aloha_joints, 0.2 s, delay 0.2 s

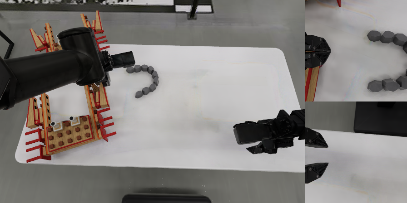R joints -85 -66 104 -137 -7 62 60, 330 -245 119, 0 0 -100, 99 14 0, 34. L joints 80 149 48 -73 57 42 -24, 585 292 65, 25 9 -96, -91 -33 -26, 0. Camera 213 86 740, 39 1 -92, 2 -100 0
[1.392, 2.601, 0.845, -1.276, 1.000, 0.730, -0.426, 0.00, -1.481, -1.157, 1.814, -2.390, -0.125, 1.083, 1.048, 0.32]

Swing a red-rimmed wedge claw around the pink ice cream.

[1.402, 2.600, 0.856, -1.225, 1.027, 0.755, -0.432, 0.00, -1.481, -1.157, 1.814, -2.390, -0.125, 1.083, 1.048, 0.33]
